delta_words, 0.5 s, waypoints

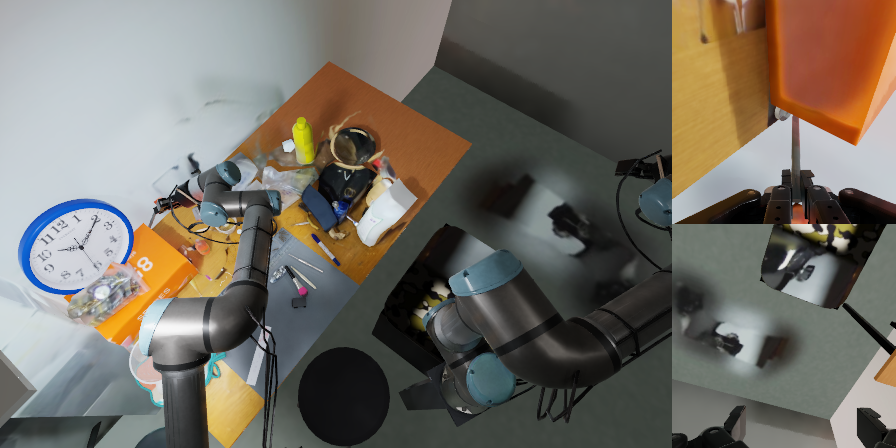R 725 853 522, 9 89 44, -96 -4 28, 88. L -567 1179 599, -85 51 -13, -39 -77 -51, 11. Camera 1266, 0 91 42, 100 0 0

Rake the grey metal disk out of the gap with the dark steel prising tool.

R right 0 L right 16 down 1 away 18 tipaway 0 close 11
